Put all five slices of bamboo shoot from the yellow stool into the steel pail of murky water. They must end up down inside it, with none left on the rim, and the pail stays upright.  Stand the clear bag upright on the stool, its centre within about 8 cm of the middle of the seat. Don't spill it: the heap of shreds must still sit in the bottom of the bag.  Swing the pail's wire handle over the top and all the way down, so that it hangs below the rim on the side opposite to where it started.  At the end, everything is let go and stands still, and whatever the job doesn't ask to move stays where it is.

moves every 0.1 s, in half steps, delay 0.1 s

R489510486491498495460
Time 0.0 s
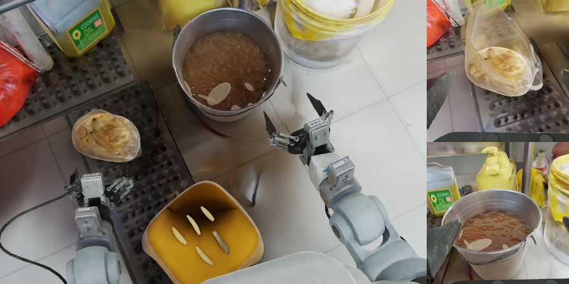C576 R535768342462529588592501540101e607741196 L432800314488555583599501513101e455751163

R479520473483496488460
R465520458477492485460
R458522452474490484461
R456520451474490482473
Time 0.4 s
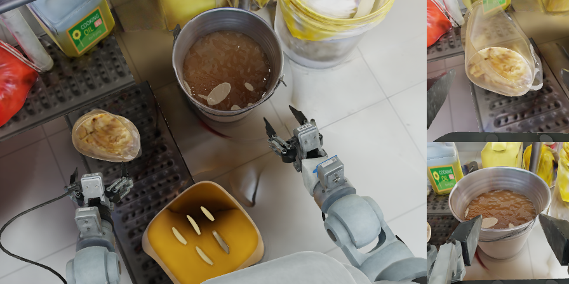C576 R531775335462545581590499543054e609741198 L432800314488555583599501513101e455751163

R456520451474490482486e552508583
R454520451474490484500e630476685
R456524451475488480500
R457530447472486475500e574458748
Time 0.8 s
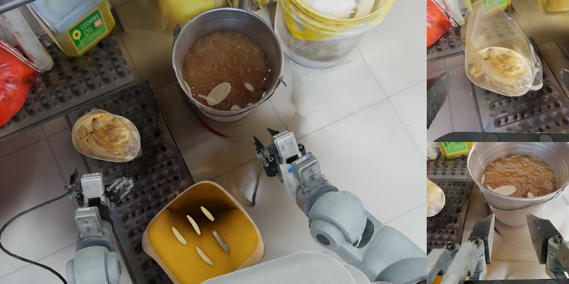C576 R523780324465565567588498548035e620740220 L432800314488555583599501513101e455751163

R457528447472486475500e518472718
R458524452475488478500
R457526456477488480500
R457532456476490482500e443506614
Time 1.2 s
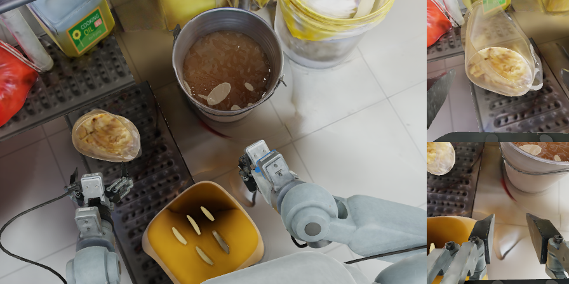C576 R515787312473583548583496555035e624737259 L432800314488555583599501513101e455751163

R460532461476490482500
R460534459476490482500
R462536459478492483500
R464538460478494483500
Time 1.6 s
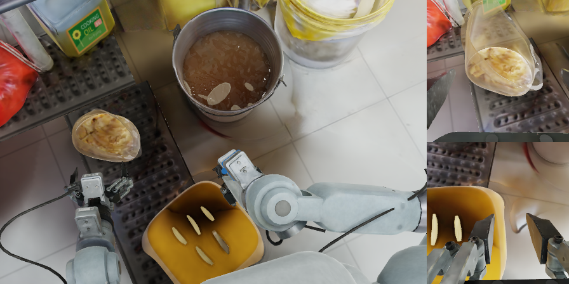C576 R506795301481594528579497561035e610738278 L432800314488555583599501513101e455751163

R469538470482492482500e427444616
R481524486491494489500
R484522483492496491500
R482526476488498492500e455484537
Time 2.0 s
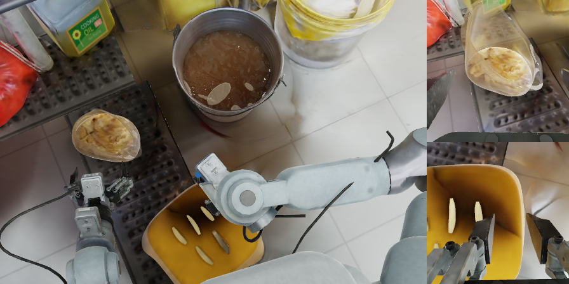C576 R501801294489598516576498565035e598730297 L432800314488555583599501513101e455751163

R480524477488498492500e455480539
R488516492493498494500
R488514490495498494500
R491514487495498496500e470474531
